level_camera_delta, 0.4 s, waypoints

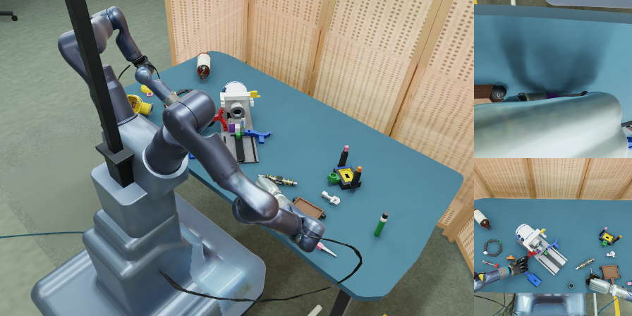R 133 984 838, 30 88 37, -77 -1 64, 15, tips -9 94 114, -27 109 145, -30 77 98, -43 78 81, -58 81 72. L -78 921 1191, 99 -11 2, 11 99 3, 19, tips -3 93 114, 15 111 146, 17 78 90, 32 83 76, 51 85 69. Camera 994, 1 69 72, 100 -1 0

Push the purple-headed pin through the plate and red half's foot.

R500500500500500500485t500500500r500500500 L504501500500500500481t500500501i500499500
